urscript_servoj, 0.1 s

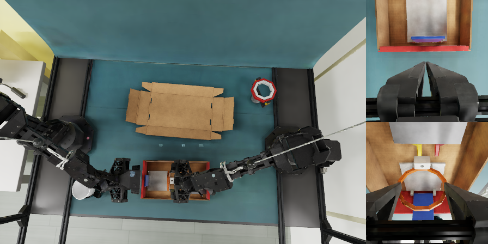R joints 21 21 8 -11 39 -154, -153 14 70, -2 41 -91, -100 -4 0, 59. L joints -36 -7 41 25 38 -55, -155 160 93, 2 -43 -90, -100 -4 0, 0. Camera -151 -23 1026, 24 1 -97, 5 -100 0
servoj([0.3583, 0.3612, 0.1404, -0.1900, 0.6726, -2.6935]) # right
rq_move(19) # right
servoj([-0.6211, -0.1214, 0.7077, 0.4326, 0.6664, -0.9541]) # left
rq_move(255) # left

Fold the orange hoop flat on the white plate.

servoj([0.3494, 0.3819, 0.1142, -0.1910, 0.6743, -2.7011]) # right
rq_move(15) # right
servoj([-0.6209, -0.1242, 0.7070, 0.4303, 0.6689, -0.9555]) # left
